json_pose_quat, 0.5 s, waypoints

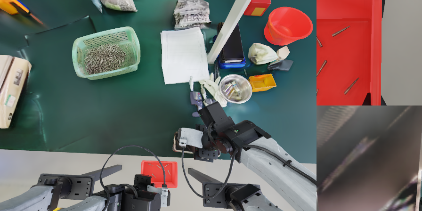R 175 -179 44, -4 21 -98, 99 -10 -6, 73. L 11 -17 -31, 5 -41 -91, -100 0 -6, 3. Camera 137 -41 609, 31 3 -95, 4 -100 -1
{"right": {"position": [0.175, -0.179, 0.044], "rotation": [0.092, -0.738, -0.666, -0.057], "gripper": 0.073}, "left": {"position": [0.011, -0.017, -0.031], "rotation": [0.127, 0.685, -0.697, 0.168], "gripper": 0.003}}

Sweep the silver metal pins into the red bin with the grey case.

{"right": {"position": [0.189, -0.281, 0.049], "rotation": [0.094, -0.704, -0.698, -0.089], "gripper": 0.062}, "left": {"position": [0.039, -0.003, 0.090], "rotation": [0.148, 0.683, -0.687, 0.199], "gripper": 0.000}}
